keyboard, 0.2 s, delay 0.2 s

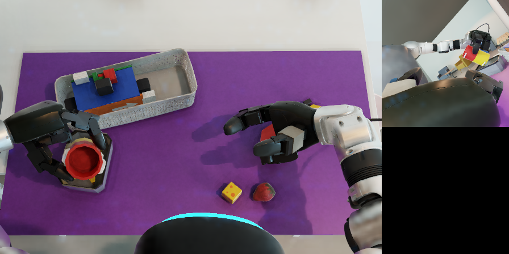R 70 716 267, -88 -34 -33, -47 60 65, 70, tips -33 40 137, -36 122 128, -56 41 57. L -178 735 238, 63 57 -53, 70 -11 71, 54, tips 7 52 133, 7 116 137, 44 42 57. Camera 855, -1 93 37, 100 1 0

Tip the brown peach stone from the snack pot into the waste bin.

R> z5 L> x44
